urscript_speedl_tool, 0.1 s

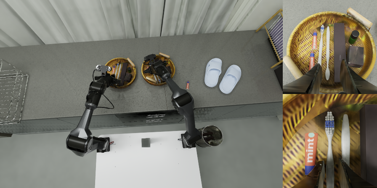R 49 996 538, -12 92 38, 95 0 31, 16. L -210 841 418, 12 72 68, 98 0 -17, 21. Camera 1017, -3 94 33, 100 3 0

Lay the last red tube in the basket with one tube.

speedl(in_tool([0.050, 0.029, -0.159, -0.01, -0.01, 0.06]), a=5) # right
rq_move(214) # right
speedl(in_tool([0.000, 0.000, 0.000, 0.00, 0.00, 0.00]), a=5) # left
rq_move(203) # left
